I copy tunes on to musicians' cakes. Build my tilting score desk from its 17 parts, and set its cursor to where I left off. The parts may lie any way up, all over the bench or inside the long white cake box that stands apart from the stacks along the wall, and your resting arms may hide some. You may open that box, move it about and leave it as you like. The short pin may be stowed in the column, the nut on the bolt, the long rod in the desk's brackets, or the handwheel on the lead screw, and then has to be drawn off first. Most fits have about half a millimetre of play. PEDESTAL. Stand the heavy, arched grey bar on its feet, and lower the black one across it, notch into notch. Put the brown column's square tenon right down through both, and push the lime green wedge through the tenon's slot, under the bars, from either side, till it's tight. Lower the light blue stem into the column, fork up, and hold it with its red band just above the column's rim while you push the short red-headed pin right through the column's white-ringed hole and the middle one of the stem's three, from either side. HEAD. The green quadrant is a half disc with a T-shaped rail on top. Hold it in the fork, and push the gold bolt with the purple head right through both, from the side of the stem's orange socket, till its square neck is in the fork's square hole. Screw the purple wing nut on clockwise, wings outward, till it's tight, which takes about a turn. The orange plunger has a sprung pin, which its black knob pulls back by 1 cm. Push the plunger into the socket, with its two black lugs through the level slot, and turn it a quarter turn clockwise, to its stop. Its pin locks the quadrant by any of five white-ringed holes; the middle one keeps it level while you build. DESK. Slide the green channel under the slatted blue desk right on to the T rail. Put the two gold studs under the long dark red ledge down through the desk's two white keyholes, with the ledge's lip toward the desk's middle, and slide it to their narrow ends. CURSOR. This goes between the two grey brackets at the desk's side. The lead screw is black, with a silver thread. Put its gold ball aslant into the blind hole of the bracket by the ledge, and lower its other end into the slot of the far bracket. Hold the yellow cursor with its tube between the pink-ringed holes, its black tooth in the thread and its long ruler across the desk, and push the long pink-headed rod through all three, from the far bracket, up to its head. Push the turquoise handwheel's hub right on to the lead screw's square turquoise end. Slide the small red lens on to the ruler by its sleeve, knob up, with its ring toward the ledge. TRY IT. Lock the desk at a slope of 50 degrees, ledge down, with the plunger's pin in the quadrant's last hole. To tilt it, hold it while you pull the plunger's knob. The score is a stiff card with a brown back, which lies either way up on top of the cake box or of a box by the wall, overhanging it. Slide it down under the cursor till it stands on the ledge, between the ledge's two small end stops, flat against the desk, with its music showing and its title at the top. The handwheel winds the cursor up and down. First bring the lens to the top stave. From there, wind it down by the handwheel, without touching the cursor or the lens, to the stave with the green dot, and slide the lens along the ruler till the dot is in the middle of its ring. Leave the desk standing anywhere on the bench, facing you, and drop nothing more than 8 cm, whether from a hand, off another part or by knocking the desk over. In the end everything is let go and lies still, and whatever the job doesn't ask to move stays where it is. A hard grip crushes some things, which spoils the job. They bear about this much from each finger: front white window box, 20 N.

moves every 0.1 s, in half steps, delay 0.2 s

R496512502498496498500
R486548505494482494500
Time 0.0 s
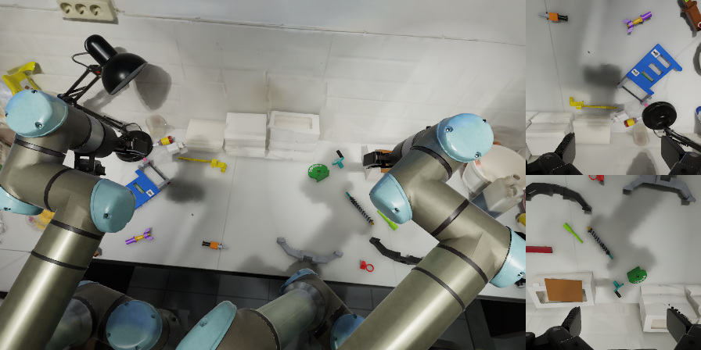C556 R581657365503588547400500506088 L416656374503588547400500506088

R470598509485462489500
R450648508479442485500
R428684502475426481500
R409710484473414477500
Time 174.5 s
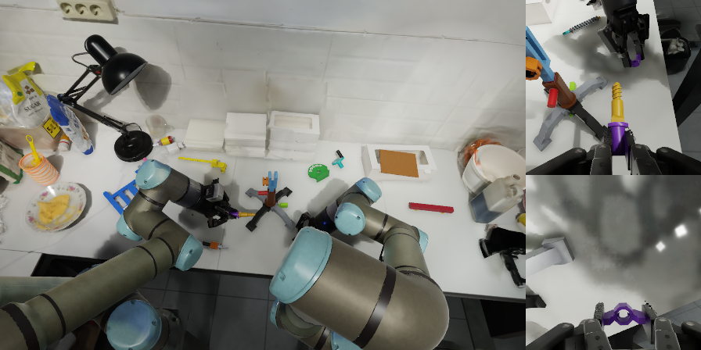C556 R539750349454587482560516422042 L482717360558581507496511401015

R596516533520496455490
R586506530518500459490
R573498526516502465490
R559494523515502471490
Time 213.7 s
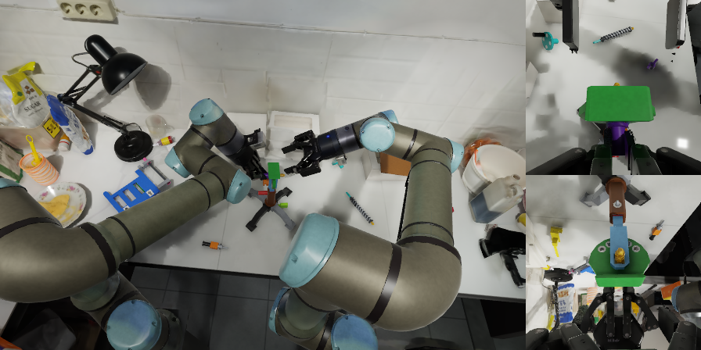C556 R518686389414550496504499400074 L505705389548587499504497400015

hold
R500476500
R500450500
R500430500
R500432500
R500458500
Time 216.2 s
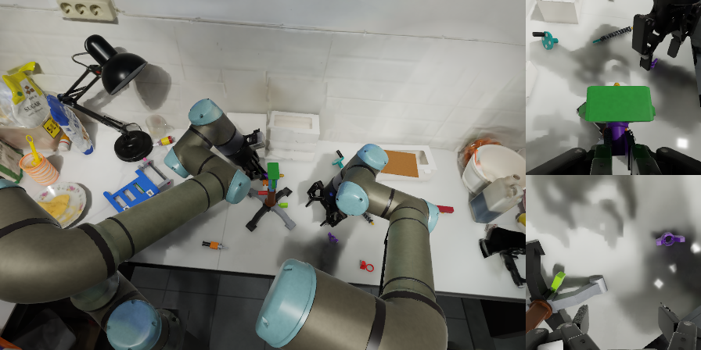C556 R550732363475597495557511419074 L505705388548587499504497400015

R558544463508486466500
R543530472505490476500
R525516483503494484500
R510506494502498494500
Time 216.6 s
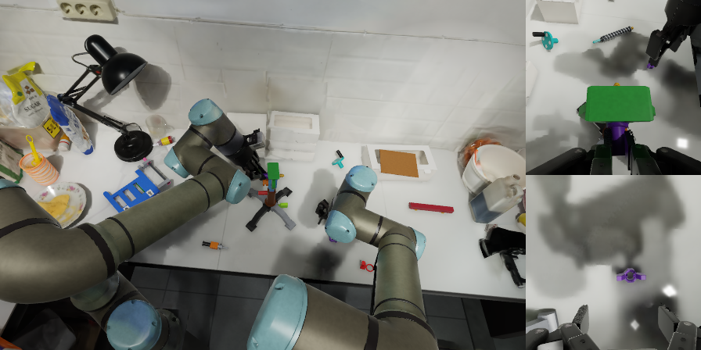C556 R562742356497600499566501425074 L505705388548587499504497400015

hold
hold
hold
hold
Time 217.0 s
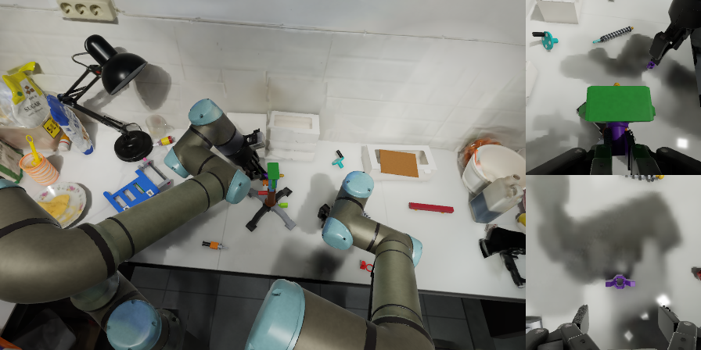C556 R563742355500600500567500425074 L505705388548587499504497400015

R504510504500500500485
R508520508500500500485
R513528511500500500485
R510522509
R510522509
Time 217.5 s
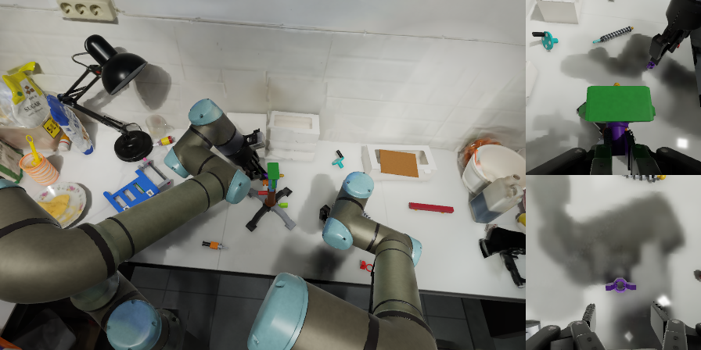C556 R564745356500600500567500425059 L505705388548587499504497400015

R510524509
R513530511
R510522507
R506524504
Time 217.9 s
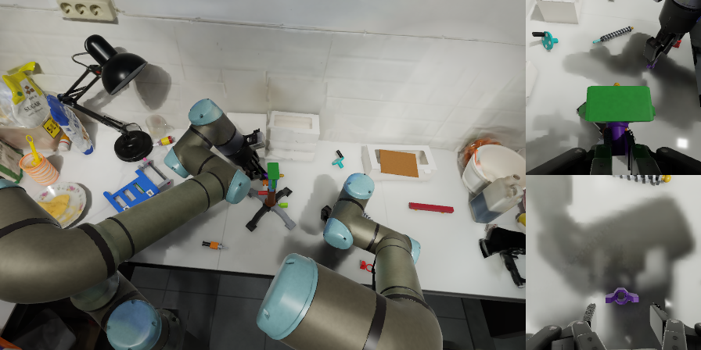C556 R566749358500600500567500425059 L505705388548587499504497400015

R502528500
R500528500
R500524500
R500520500
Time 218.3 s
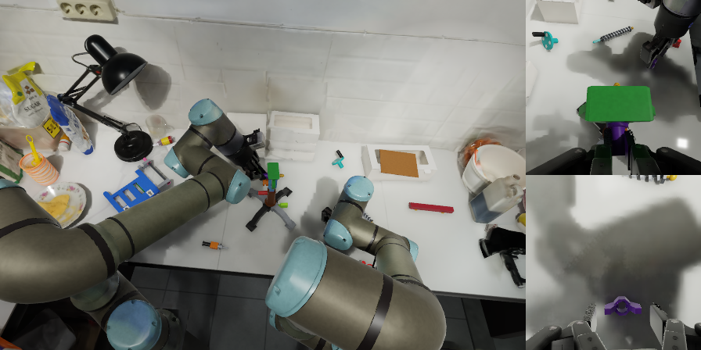C556 R567754358500600500567500425059 L505705388548587499504497400015

R498518498
R498514500
R500508500
R500506500
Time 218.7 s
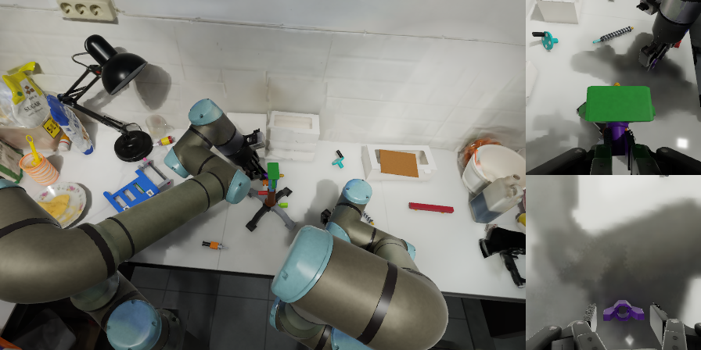C556 R567757359500600500567500425059 L505705388548587499504497400015

hold
hold
R500502500500498502460
R500502500500498502460
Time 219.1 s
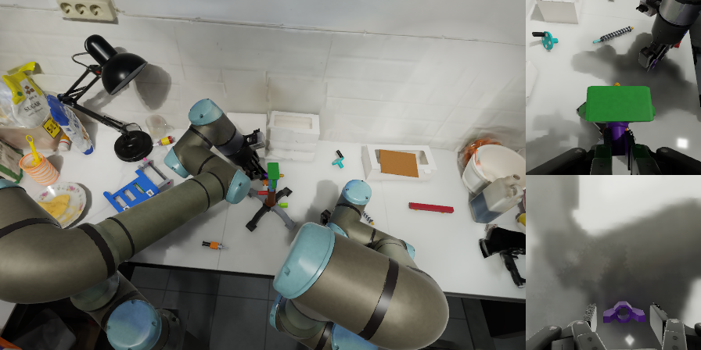C556 R567758359500600500567500425059 L505705388548587499504497400015

R500502500500500500460
R498500498498500500460
R498498500500500500460
R500498500500500500460
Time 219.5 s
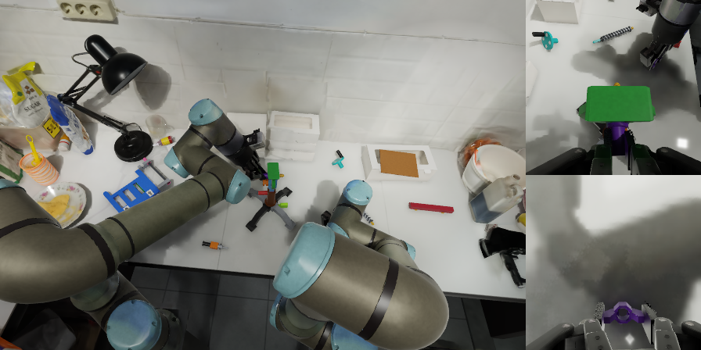C556 R567758358499600500567501426042 L505705388548587499504497400015

hold
hold
hold
hold
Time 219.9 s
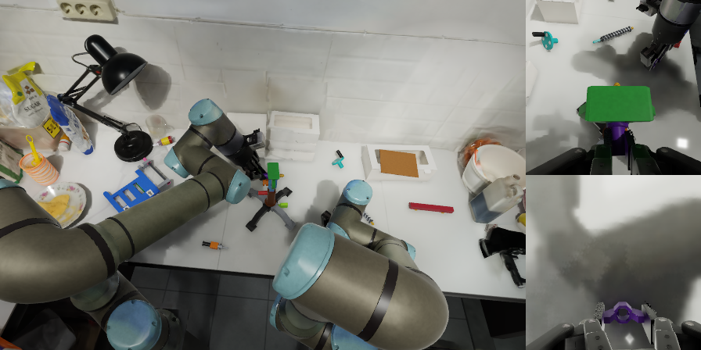C556 R567758358499600500567501426042 L505705388548587499504497400015

R500492500
R500482500
R500438502
R500402502
R502376502
R500378500
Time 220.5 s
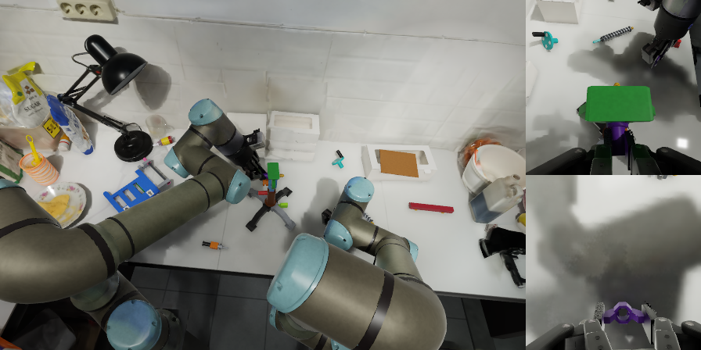C556 R567748358499600500567501426042 L505705388548587499504497400015

R500378500
R500378502
R500378502
R500378502
